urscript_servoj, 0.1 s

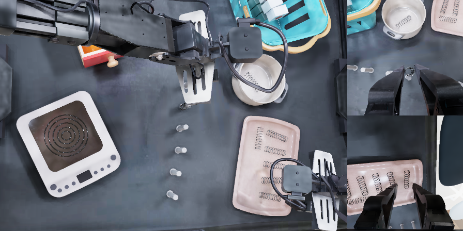R joints 39 -2 39 1 36 52, -227 -205 60, -17 20 -96, -96 20 21, 28. L joints 4 4 25 -3 22 3, 25 -7 134, 2 -62 -78, -100 -4 0, 13. Camera -120 202 715, 10 -22 -97, -3 -97 22
servoj([0.6838, -0.0336, 0.6804, 0.0112, 0.6293, 0.9068]) # right
rq_move(134) # right
servoj([0.0759, 0.0770, 0.4306, -0.0497, 0.3842, 0.0579]) # left
rq_move(198) # left

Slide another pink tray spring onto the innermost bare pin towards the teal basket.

servoj([0.6875, -0.0263, 0.6674, 0.0086, 0.6459, 0.9090]) # right
rq_move(129) # right
rq_move(255) # left
